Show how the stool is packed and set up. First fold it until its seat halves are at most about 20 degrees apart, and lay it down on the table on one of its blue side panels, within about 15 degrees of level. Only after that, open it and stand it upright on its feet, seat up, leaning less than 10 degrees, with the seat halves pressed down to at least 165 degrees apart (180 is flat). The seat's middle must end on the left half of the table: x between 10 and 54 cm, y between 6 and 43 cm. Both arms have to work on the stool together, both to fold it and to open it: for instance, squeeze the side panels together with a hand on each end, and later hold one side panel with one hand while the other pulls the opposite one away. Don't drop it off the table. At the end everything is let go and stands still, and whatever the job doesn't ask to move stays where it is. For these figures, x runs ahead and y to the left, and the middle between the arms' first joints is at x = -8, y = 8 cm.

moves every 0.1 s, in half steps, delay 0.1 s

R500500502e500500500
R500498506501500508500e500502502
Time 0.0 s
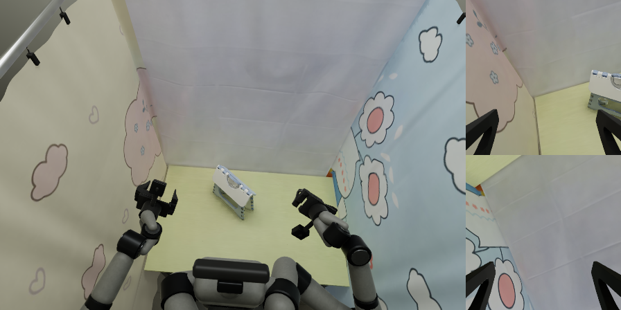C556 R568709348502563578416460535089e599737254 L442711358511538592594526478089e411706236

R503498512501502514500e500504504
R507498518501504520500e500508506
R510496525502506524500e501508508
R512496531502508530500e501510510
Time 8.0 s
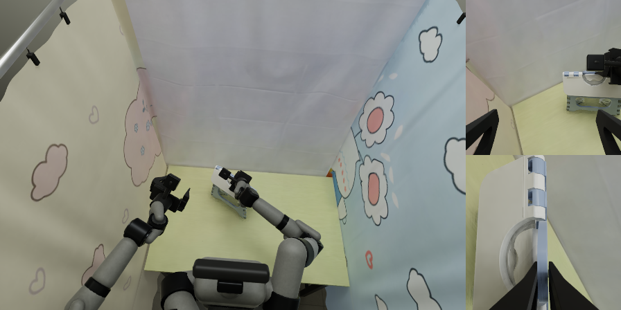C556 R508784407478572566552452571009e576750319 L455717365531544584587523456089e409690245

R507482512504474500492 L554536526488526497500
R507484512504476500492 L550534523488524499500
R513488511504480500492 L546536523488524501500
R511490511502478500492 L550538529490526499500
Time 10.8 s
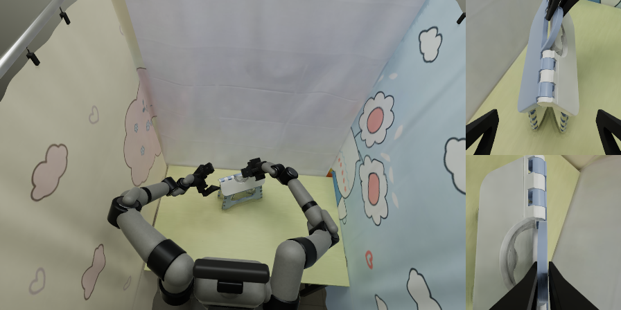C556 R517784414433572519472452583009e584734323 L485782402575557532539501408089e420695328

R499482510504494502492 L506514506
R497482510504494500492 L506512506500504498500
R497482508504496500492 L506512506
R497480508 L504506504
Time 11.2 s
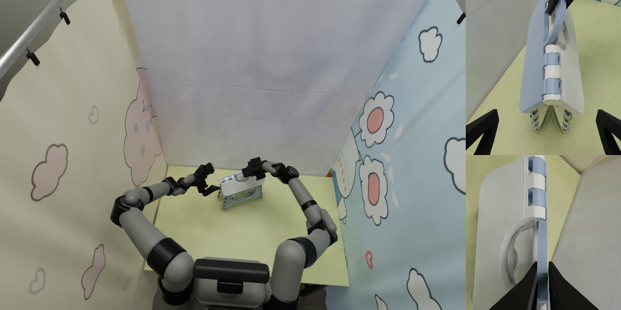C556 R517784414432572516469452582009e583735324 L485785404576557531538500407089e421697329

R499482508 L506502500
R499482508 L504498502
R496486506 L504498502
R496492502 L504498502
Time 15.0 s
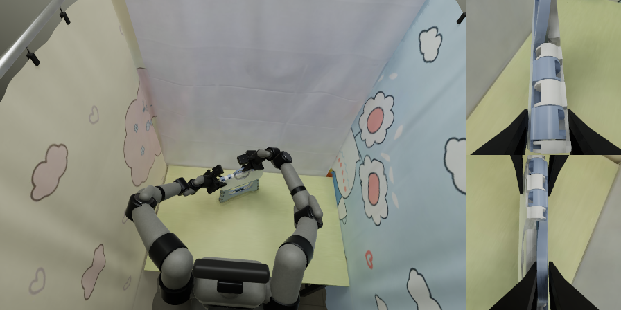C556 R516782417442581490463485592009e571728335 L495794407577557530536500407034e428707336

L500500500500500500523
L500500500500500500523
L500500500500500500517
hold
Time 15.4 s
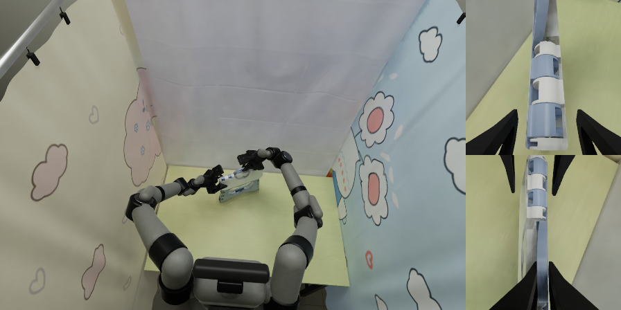C556 R517782417442581491464485592009e571728335 L495794407577557530536500407054e428706336

hold
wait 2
L477482492
L455466483
L434456480
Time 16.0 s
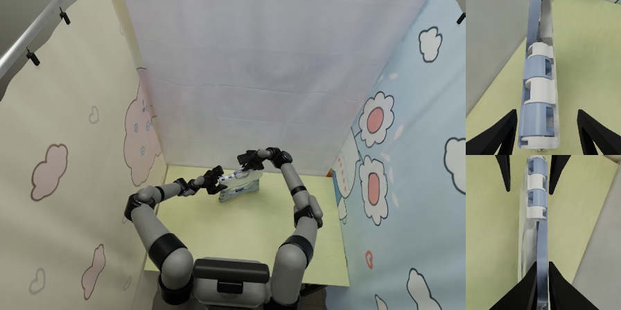C556 R516782417442581490464485592009e571728335 L495793405577557529535499407055e427705335

L453466493
R512500471508500501492e546490473 L484486495500500496500
R524496444516500505492e586488444 L504500496499502490500
R531500462512502503492 L504502496499500492500
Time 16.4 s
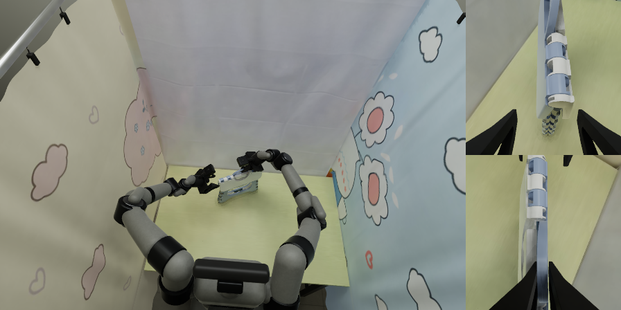C556 R515781415441580491463483591009e573727333 L486788404576558531537501407055e422700331

R539510461510502503492 L500504498500498494495
R528514444519500507492 L492502503500498494495
R524512440521500509492 L492500505500498494500
R534524440521502507492 L492502505500498494500
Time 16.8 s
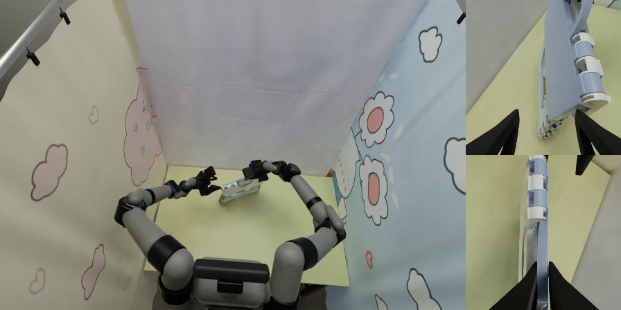C556 R520781403437578502464470588009e589726321 L488790402579554529535498406051e422702331

R536524441525502508492 L494502502501498492500
R528522446523500508492 L496502502501498492500
R528530446522500506492 L494504500500498494495
R528532444527500508492 L494500502499498492495
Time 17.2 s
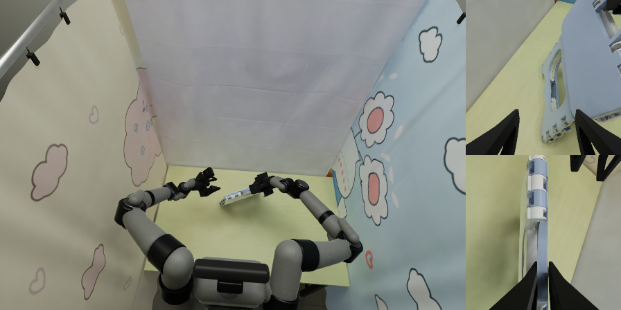C556 R525785392432572514468454583009e598724309 L488791402581551529536497407050e421704331

R522528448523500508492 L492498505499498492500
R524536446521500509492 L492502503500500494500
R526542444525500508492 L494502500501500492500
R520540446523500508492 L494502502501498492500
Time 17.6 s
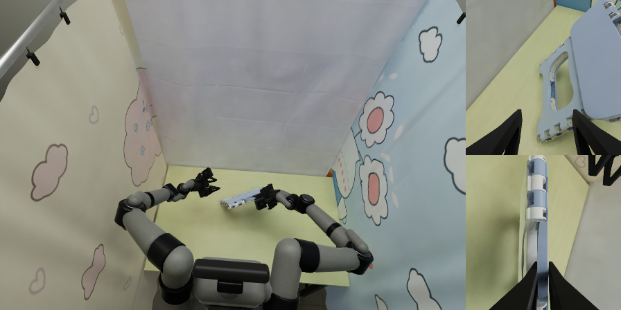C556 R530790383428564527472438573009e603723300 L487791401583548530536496407046e421706331

R516544447521500509492 L494504500500498494494
R520550442523498508492 L492502501500500494494
R518546449521500507492 L494498502500500494500
R517550449510500503492 L492502503500498494500
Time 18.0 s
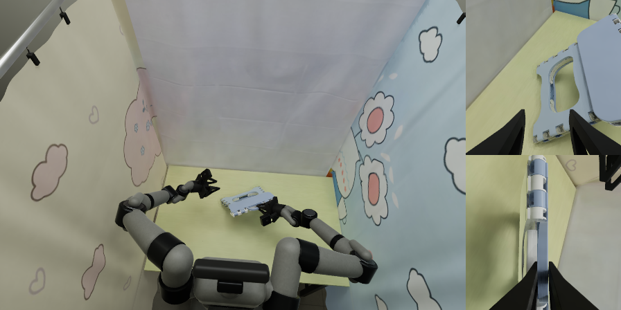C556 R534797374424553538477424561009e605724294 L487792401584545530536494407040e420708330

R516558445504498502492 L494502502501498492500
R520564442502498500492 L494502502501498492500
R520576440 L492504501500500494495
R520584440494500496491 L492502501500500494495
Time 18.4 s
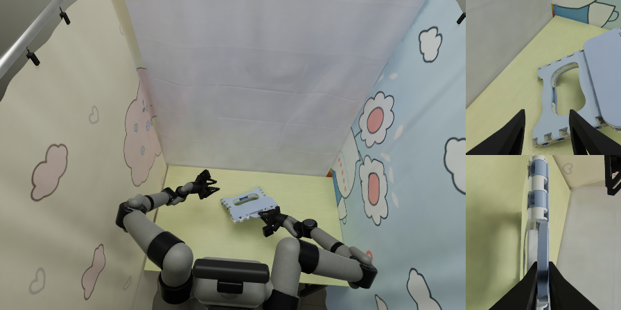C556 R536803368422547542480418554010e605728291 L487793400586541530536493407039e420710330

R520588440494500496491 L492500503499498492500
R516588445494500498490e492552474 L494502502499498492500
R514590447492500499490e488558473 L492504503502498494500
R510586447492500499490 L492502501502500494500
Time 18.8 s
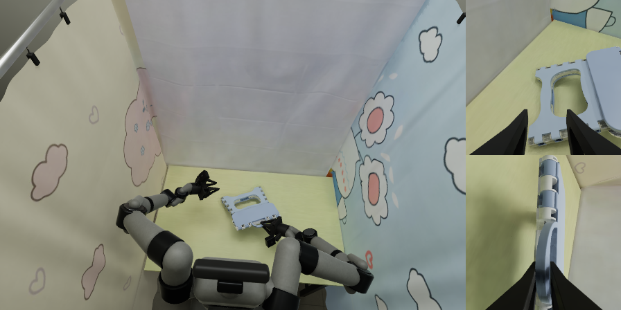C556 R540816361423547542479418554012e604734288 L487794400587538530536491407035e420712330

R506586447492498499490 L494502500499500492494
R503578456494498498490 L494504502499498492494
R500560464494498498490 L494502500502498494500
R498548470e484544477 L496502500502500494500
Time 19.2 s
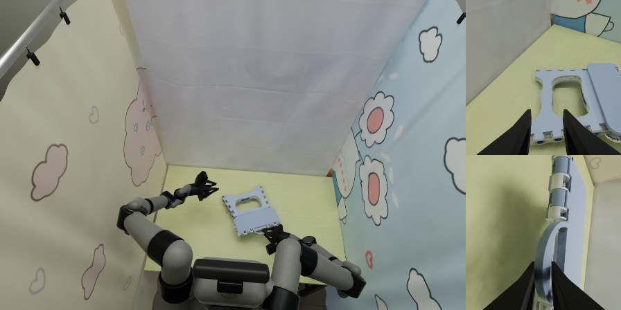C556 R542829356424549542479419555014e601743286 L486795400589534531536489407029e420715330

R500546472e482546473 L494500502502500494500
R496550464494498500490 L494502502500500494500
R494546466492498501490 L496502500499500492495
R496540468494498500490 L496502500501498492495
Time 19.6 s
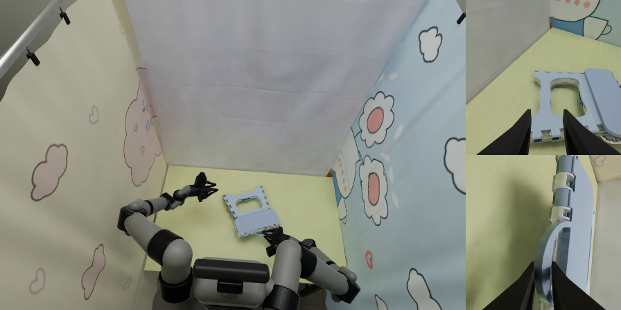C556 R543834355424548543479419554015e599750283 L486795400590531531536488407028e419717330

R494536470494498498490 L496504500502498494500
R494528472494498500490e488526475 L496502500
R496528474494496498490e486530473 L494498504500500496500
R494534468492496499490 L496498502
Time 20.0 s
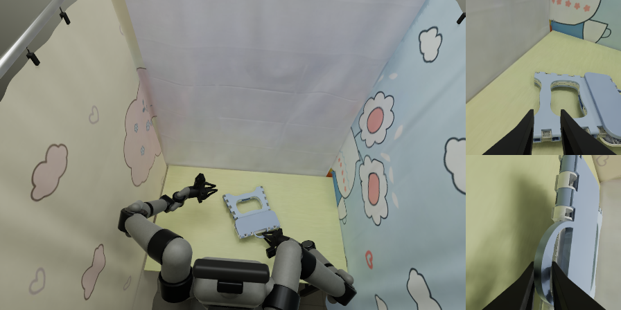C556 R544837355423548543480419555015e597753282 L486796399590529531536487408024e419719329

R494534472494498498490 L494500502502500494500
R494532472494498498490 L496502500502500494500
R496524474494498500526e489520483 L496502502
R496520474494498500526e491516483
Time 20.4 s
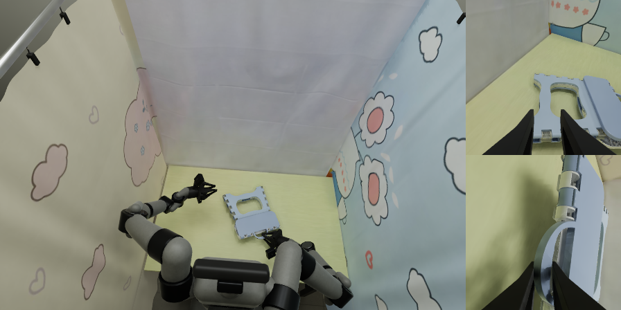C556 R543840354424548543480419555016e595756280 L485797399591527531536486408024e419720329

R492520472494496498521 L500494504
R493512484 L498494504
R495508488 L498494504
R497508488 L498498502
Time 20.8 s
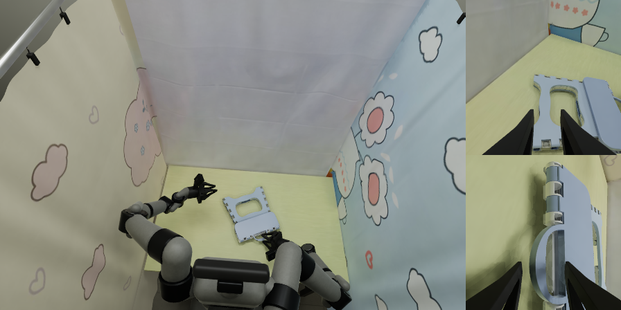C556 R543842352423549541479420557039e594758278 L485797399591526531535486408024e419720329

R497508490
R497506492
R498502496
hold
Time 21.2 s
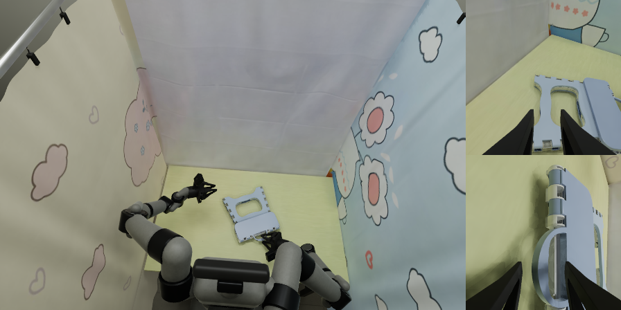C556 R543842351423550540478421557039e594758278 L485796399591526531535486407024e419720329

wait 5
R500506504502510496494
R498510506503518492494
R496512502503520490489
R498514500503520490493
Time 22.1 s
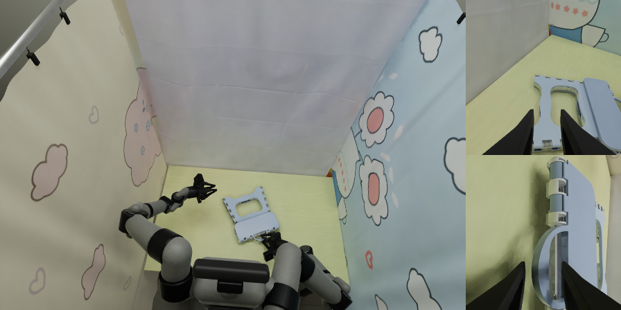C556 R542843352428552546479420556032e594758276 L485796399591526531535486407024e419720329

R500508500502512494470e494510472
R500502496500504498474e495508480
R502502498498500500485
R500502498498500502485
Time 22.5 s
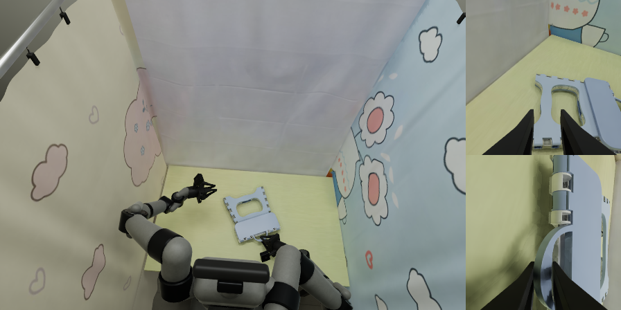C556 R542844352434554552479420557016e594758272 L485796399591526531535486407024e419720329

R500502498500500500485
R502478500
R500454502
R497422508
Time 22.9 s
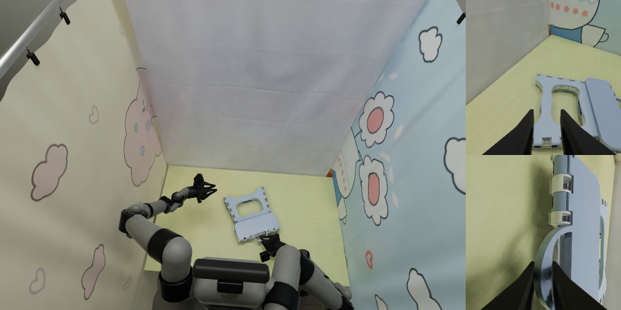C556 R541842351434555551479421558016e595756271 L485796399591526531535486407024e419720329

R497400518
R492386533
R493392539
R489396545
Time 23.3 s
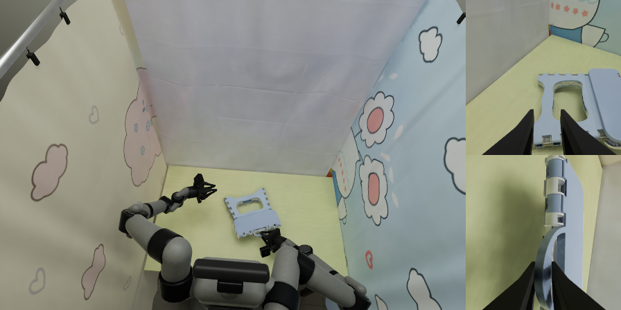C556 R540825354434556550479422559014e603743273 L485796399591526531535486407024e419720329

R486394553
R482398561504496500490
R478402566
R477410570492498497490
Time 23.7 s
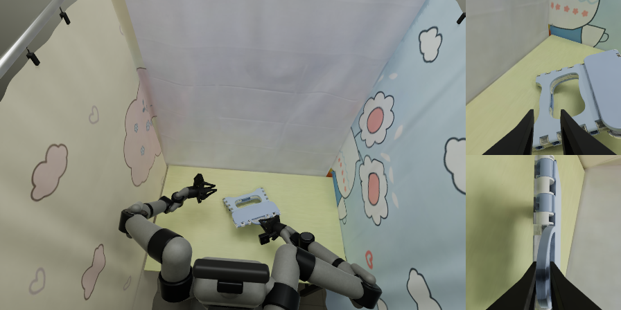C556 R537807363433555550479422559011e608733279 L485796399591526531535486407024e419720329

R471414570479498493490
R469418578473498490491
R466420583473498488491
R465430581475500492491
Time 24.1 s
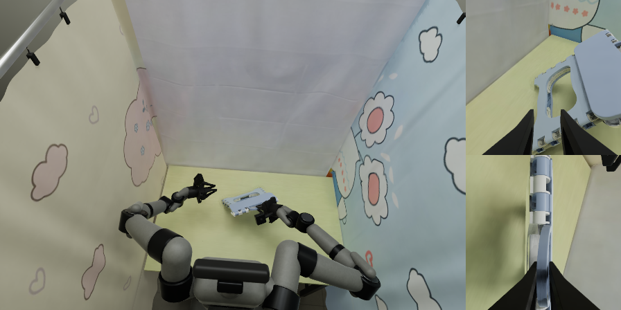C556 R532793376438569537472436572010e607732286 L485796399591526531535486407024e419720329

R467442572478500494491e471522570
R470454560482500495491e472512566
R472456562481498493491
R469458568479498493492
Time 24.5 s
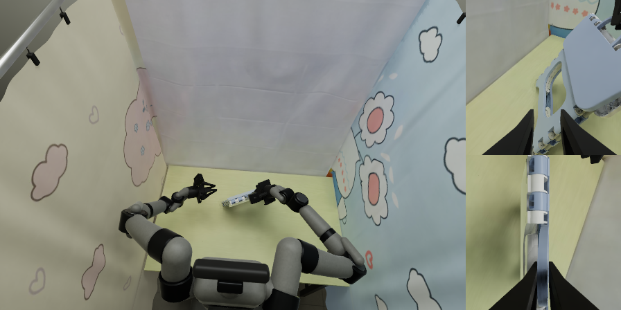C556 R528786388443579524469453582009e601737298 L485796399591526531535486407024e419720329

R468460566482500495492
R465464567486500495492
R463468571486498495492
R461466567488496495492
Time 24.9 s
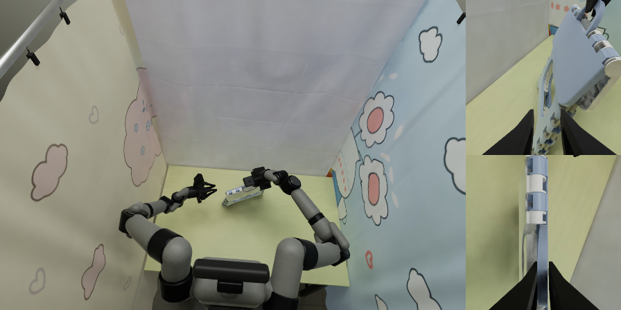C556 R524783400447585510467469589009e592739312 L485796399591526531535486407024e419720329

R469470546494498498492
R475474538496498498492
R481480539496500498492
R483480539496500496492
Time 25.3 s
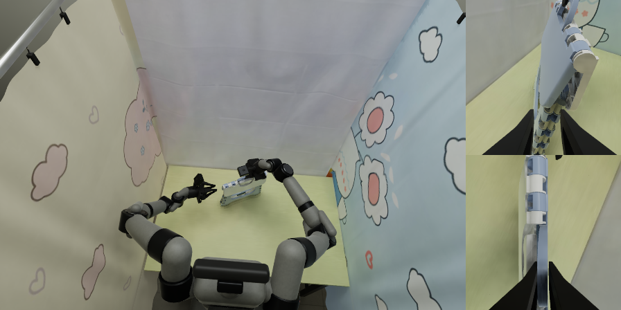C556 R519782407450587501465479591009e583738323 L485796399591526531535486407024e419720329

R480478531498498498492e472466536
R482476527500498498492e478462532
R486474527
R486478525502498502492
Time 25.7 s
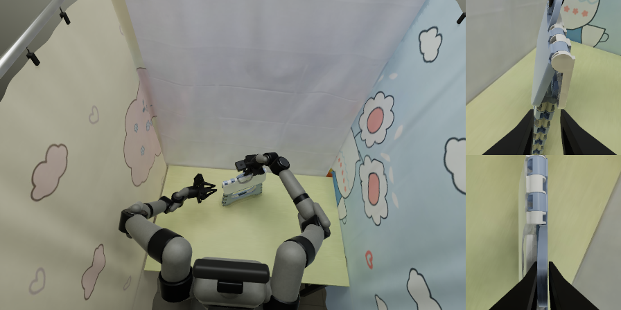C556 R518782412453588496465485592009e578734329 L485796399591526531535486407024e419720329

R484480523500498500492
R486476525e480470523
R488476523502498500492e483466521
R491474519
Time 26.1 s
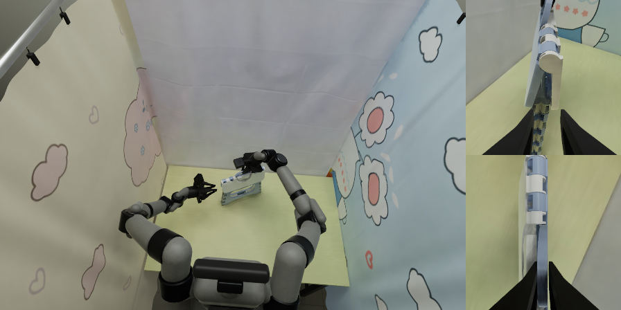C556 R517783414454589494464488593009e574732332 L485796399591526531535486407024e419720329

R491478513
R488482507
R490482507
R490482507
R490482507
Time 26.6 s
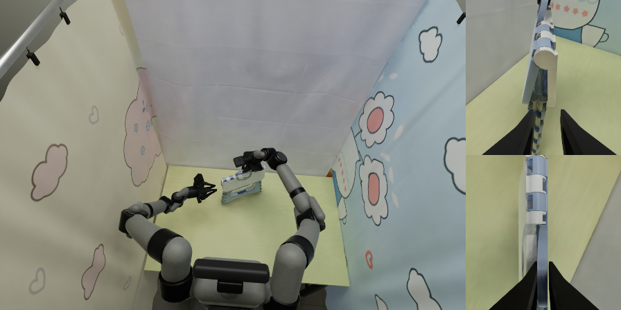C556 R517782415455589494464488593009e573730333 L485796399591526531535486407024e419720329

R492484507
R494488504
R496494502
R498496502
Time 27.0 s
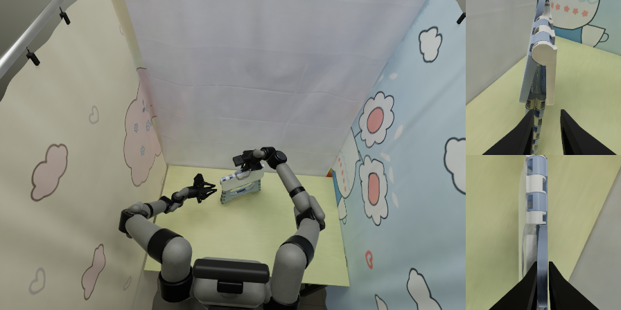C556 R516780416454589494464487592009e573729333 L485796399591526531535486407024e419720329

R500496502
hold
hold
hold
hold
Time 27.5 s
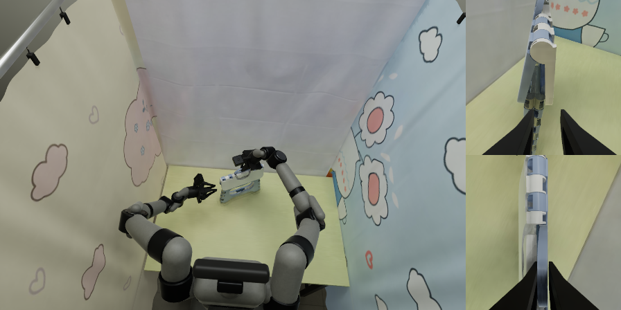C556 R515780416454589495463487592009e573729333 L485796399591526531535486407024e419720329

hold
L517498507
L529496512
L527496510
L519502511
L515504513
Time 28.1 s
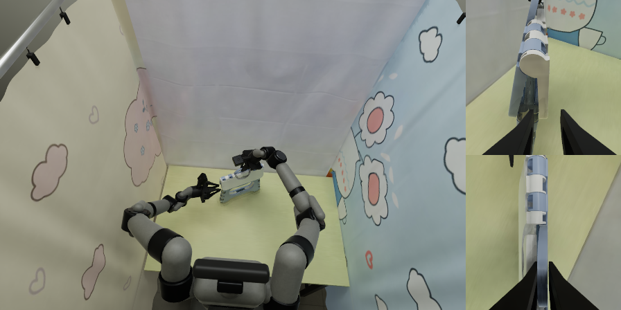C556 R515780416454588495463487592009e573729333 L490796400592525530534486407024e421721331

L517504513
L511504509
L507506508
L507506510
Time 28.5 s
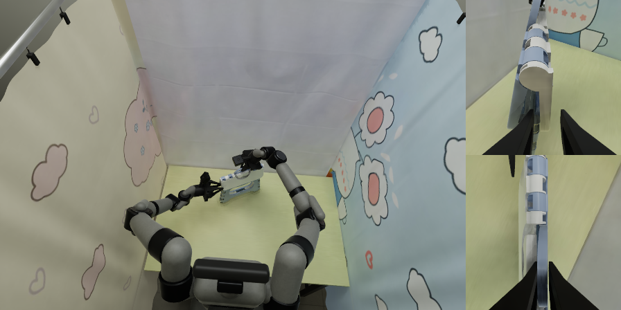C556 R515780416454588495463486592009e573729333 L493796401592524530534486407024e423722332

L511506509
L513508507
L508508505
L504506504498498502476
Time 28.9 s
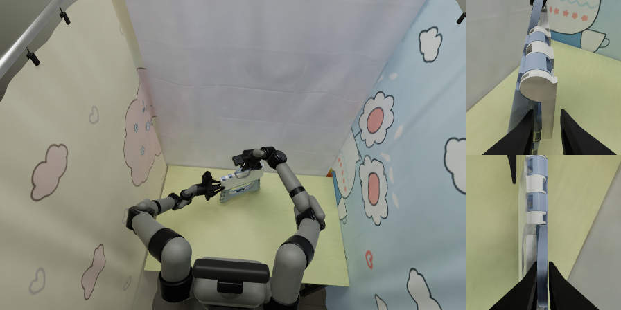C556 R515780416454588495464486592009e573729333 L495796403592524530534486407024e424723333

L500504504498498502476
L498504502500498502490
L498504502500498502491
L498504502500498502492
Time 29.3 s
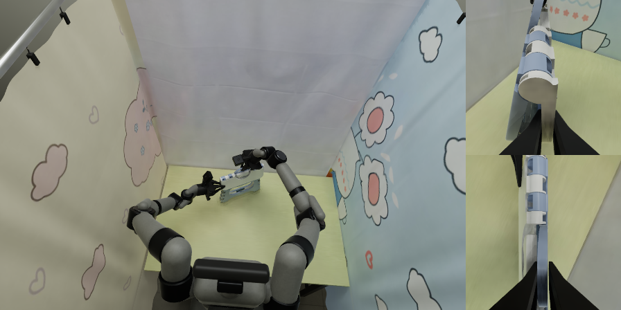C556 R516780416454588495464486592009e573729333 L495796403592524531535486407009e424723333

L498504500500498502491
L498504500
hold
hold
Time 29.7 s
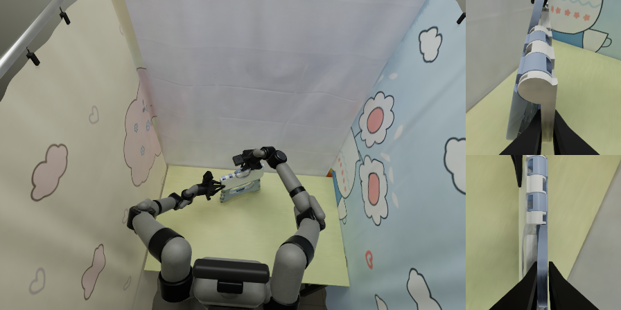C556 R516780416454588495464486592009e573729333 L495797403592525531535486407009e424723333

hold
R498504498512500505492 L498504496486500495492
R496506498525500510492 L495504490475500492492
R490510495529500512492 L493504486469500488492
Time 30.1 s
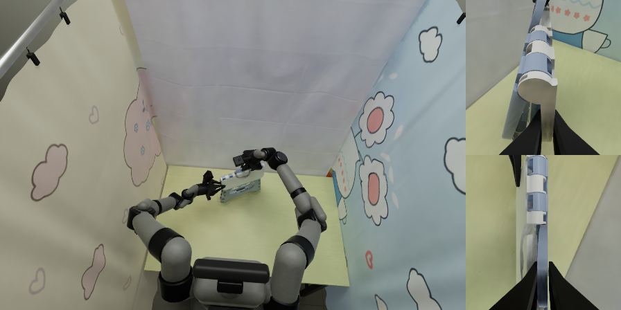C556 R516780416452588500465480591009e575730332 L496797403592525530535481408009e424723333

R486512495529500512492 L489504487469500488492
R484512499531500512492 L485506489469500488492
R482512499531498512492 L485504489469500486492
R480514499531498512492 L483506489469500486492
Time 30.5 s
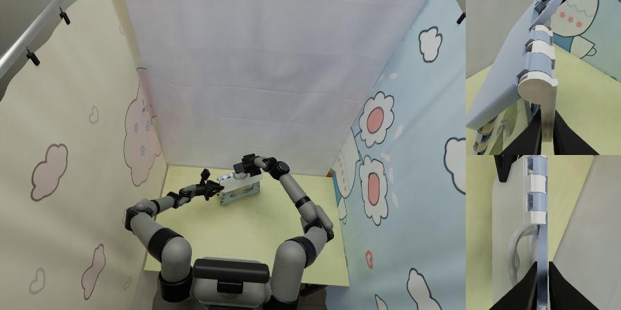C556 R513782416445582518467459585009e581735325 L494798401594524525533460415009e423722332

R478514500531500512492 L481506491469500486492
R476514500531500512492 L479504491469502488492
R474514500531500514492 L479504493471500488492
R470516502533498514492 L478504496471500486492
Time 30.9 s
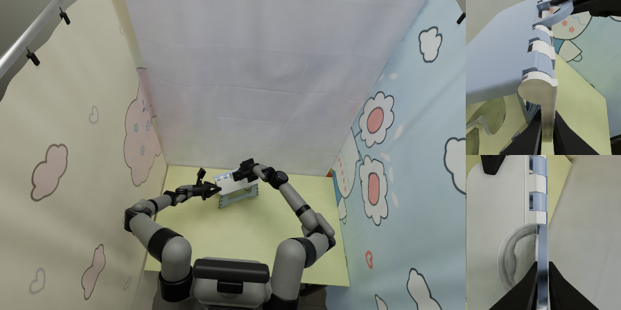C556 R510785416440573531471443577009e583740321 L491799400596521520529441424009e422722332

R468516502533498514492 L476504496469500486492
R468518502531500512492 L474506496471500486492
R468518502531500512492 L474506498471500486492
R478518504519500509492 L482512499481500491492
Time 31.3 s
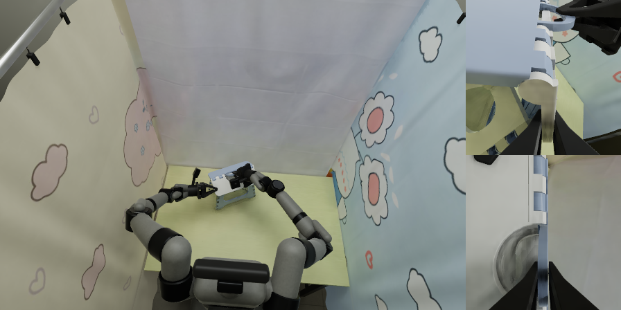C556 R504789416433557547477423560009e582747317 L485800399597517516523423441009e423723332

R490518503506500506492 L492516499494500496492
R496506502504500502516 L498510500500500498516
R496504500502500502516 L500506498500500498516
R496504498500500500514 L498506496500500498513
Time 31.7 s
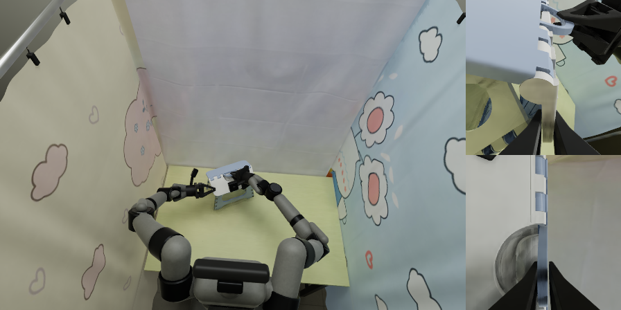C556 R502790417432552551479419555016e580750317 L484801400598515516521419445016e424725333

R500508498
R500510498 L502496500
R500510498 L502496500
R500510498 L502496500
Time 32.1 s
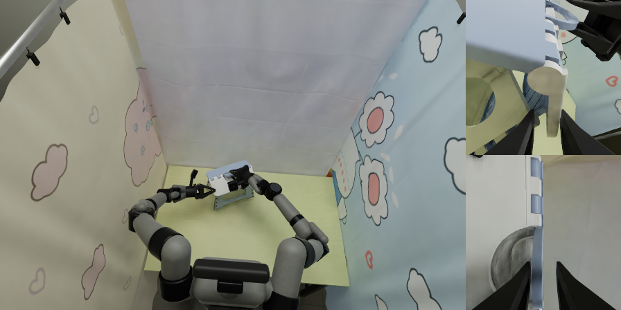C556 R502790417431552551479419555023e580750317 L483802399598515516522419446023e424726333

R517496485 L482494497
R532482476 L462490495
R534480476494500496496 L456486501509502509500
R529486486488502495500 L459482509515502519500
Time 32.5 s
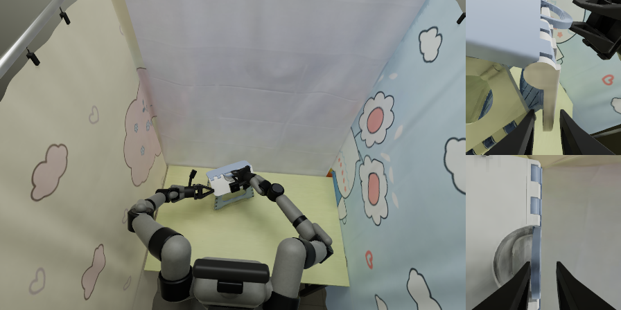C556 R504787414431552550478419554023e583748315 L480802398598515515520419445023e423725332

R516490493488502495493 L477472520524504524506
R508488499490500497500 L494470522526504526506
R504490498488500497493 L495474520526504526507
R506492500488500495500 L491474521526504526505
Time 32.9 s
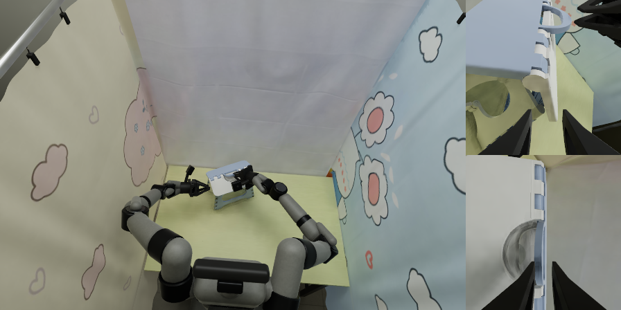C556 R507785412432558546476424560014e586745314 L476798401595529515531432433028e421718331

R504490500488502495495 L490474523526504528506
R502490500488502495500 L496472522526504528500
R500492500488500495500 L502474522526504526505
R498492502488500495500 L504476522524504526500
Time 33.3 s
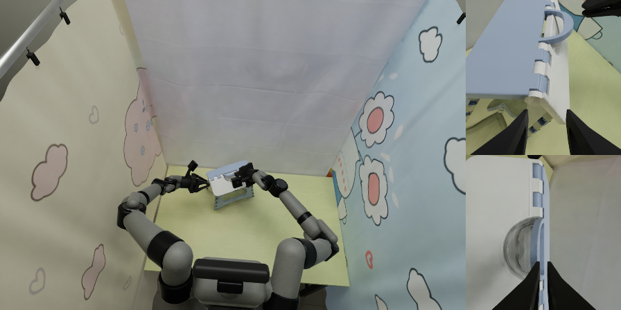C556 R507783413435563543475429566007e586743316 L475795404589542518540449423034e420711331

R492494505486500495493 L509480519524504526500
R488498505484500495493 L519480521524504524500
R490500503488500497500 L517486513517504515500
R490502503492500499500 L521492509511504509500
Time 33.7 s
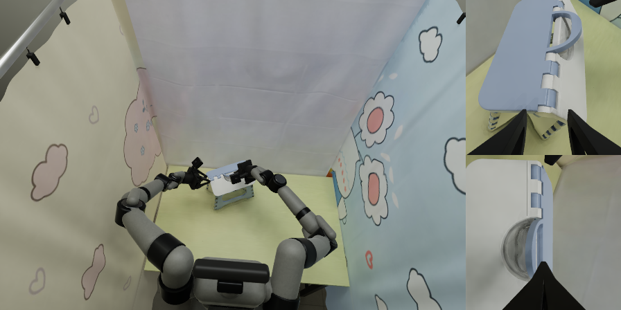C556 R506782414438569536472437572000e584741319 L476791409579556524546472416037e421705331

R492506503492500499500 L518498505509502507500
R492508503492500499500 L522498504509502507500
R492504503494500498500 L522496504509502507500
R492504503494500498500 L520496505509502507500
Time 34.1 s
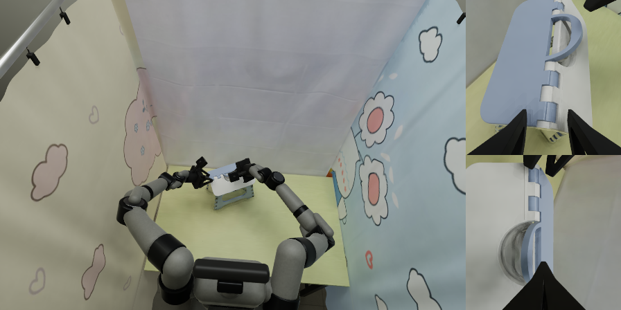C556 R505782415438571534471440574000e582741321 L479791410576559527546480414037e422704332

R492504503494500498500 L520496505509502507500
R492504501494500498500 L516496503506502506500
R496504498 L512496501
R498504498 L506498500
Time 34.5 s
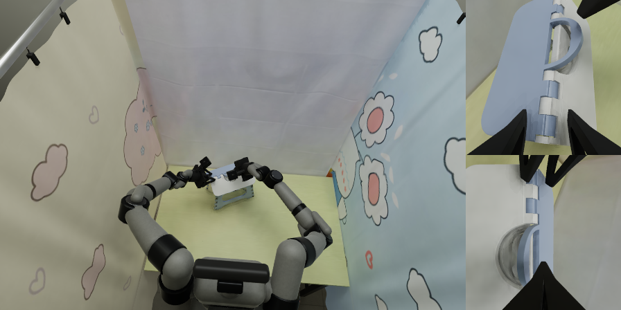C556 R504782416439573532470442576000e581741323 L481791411574561529546485412037e424703333

R500506498
R500504498
R500504496
hold
